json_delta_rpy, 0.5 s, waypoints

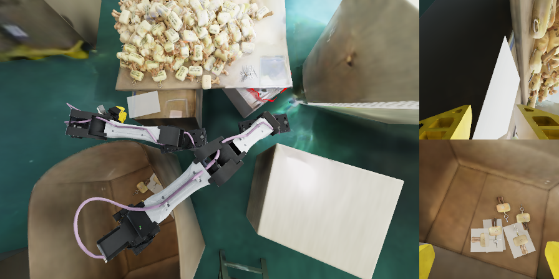R -303 384 264, -32 61 -73, 88 47 0, 93. L 237 511 20, 65 -59 -48, 36 -31 88, 35. Camera -115 23 866, 14 5 -99, -16 -98 -8

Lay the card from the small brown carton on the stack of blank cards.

{"right": {"position": {"x": 0.0, "y": 0.1, "z": -0.1}, "grip": 1.00}, "left": {"position": {"x": 21.0, "y": -25.4, "z": -20.6}, "rotation": {"roll": -0.8, "pitch": -1.2, "yaw": -0.9}, "grip": 0.36}}
